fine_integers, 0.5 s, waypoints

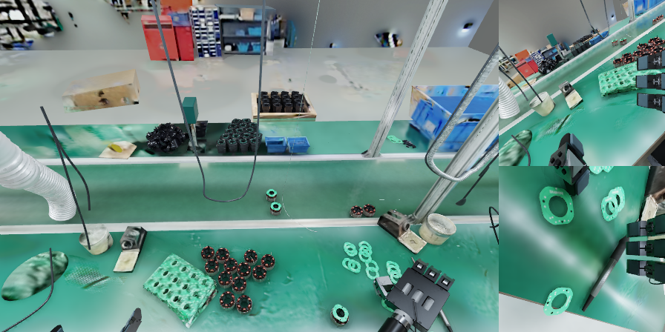R 347 -474 24, 8 -17 -98, -2 98 -17, 97, tips -116 -48 141, -146 -156 135, -122 -179 135, -95 -196 128. L 218 409 141, 89 29 -35, 30 -95 -3, 114, tips -111 41 144, -161 174 130, -136 197 130, -109 215 122. Base. Camera 41 2 816, 75 0 -66, 0 -100 0
34707,-47371,2438,-364,30490,-2644,9675,-11627,-4817,14056,-14578,-15593,13540,-12212,-17863,13547,-9509,-19569,12781,21841,40933,14088,-24090,-3492,-16550,11400,-11136,4138,14416,-16100,17442,12984,-13599,19691,12967,-10873,21476,12159,0,0,0

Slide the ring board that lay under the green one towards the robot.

33446,-47513,2437,-365,30491,-2642,9608,-11613,-4817,14058,-14603,-15621,13527,-12226,-17879,13539,-9547,-19616,12761,21852,40916,14090,-24093,-3493,-16542,11400,-11164,4144,14411,-16060,17399,13007,-13548,19631,12995,-10868,21470,12162,-3,-1,-2
